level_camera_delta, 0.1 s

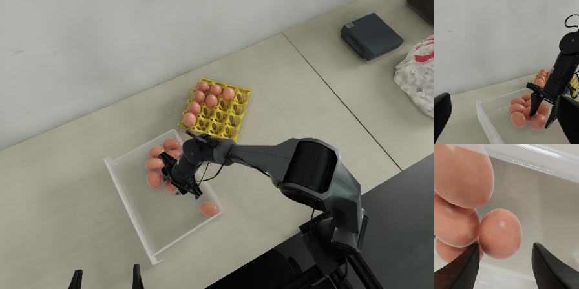R -141 704 163, -43 88 -19, 68 18 -71, 48. L -216 508 -57, -8 1 100, 99 11 8, 99. Camera 755, -1 92 39, 100 1 0

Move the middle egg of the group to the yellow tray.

R501518500500500500499 L500500500500500500500
